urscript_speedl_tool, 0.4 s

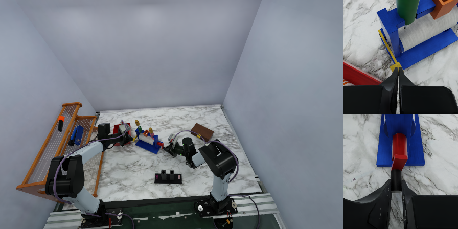R -53 831 447, -87 25 42, 43 0 90, 16. L -285 782 503, 71 45 54, 60 0 -80, 0. Camera 879, -1 74 68, 100 2 0

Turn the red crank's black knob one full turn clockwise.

speedl(in_tool([0.033, -0.010, -0.008, 0.02, 0.00, 0.00]), a=5) # right
rq_move(255) # right
speedl(in_tool([0.000, -0.001, 0.000, -0.01, -0.01, 0.02]), a=5) # left
rq_move(255) # left
